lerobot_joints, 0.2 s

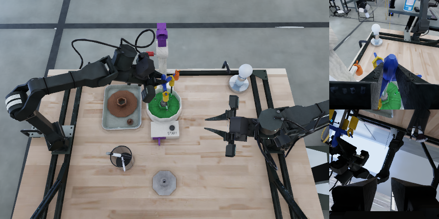R joints 17 55 49 -12 27 -12, -20 -130 314, 19 95 -27, -94 9 -34, 23. L joints 27 91 75 -13 15 8, 180 16 266, 16 -87 -46, -98 -18 0, 18. Camera -294 4 1020, 42 1 -91, 0 -100 -1
{"right_j1.pos": 16.9, "right_j2.pos": 55.2, "right_j3.pos": 49.1, "right_j4.pos": -12.0, "right_j5.pos": 26.8, "right_j6.pos": -12.3, "right_grip.pos": 29, "left_j1.pos": 27.1, "left_j2.pos": 90.8, "left_j3.pos": 74.8, "left_j4.pos": -13.1, "left_j5.pos": 15.2, "left_j6.pos": 8.4, "left_grip.pos": 22}

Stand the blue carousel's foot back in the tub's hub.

{"right_j1.pos": 16.9, "right_j2.pos": 55.2, "right_j3.pos": 49.1, "right_j4.pos": -12.0, "right_j5.pos": 26.8, "right_j6.pos": -12.3, "right_grip.pos": 30, "left_j1.pos": 27.0, "left_j2.pos": 90.9, "left_j3.pos": 73.9, "left_j4.pos": -12.2, "left_j5.pos": 14.9, "left_j6.pos": 8.4, "left_grip.pos": 0}
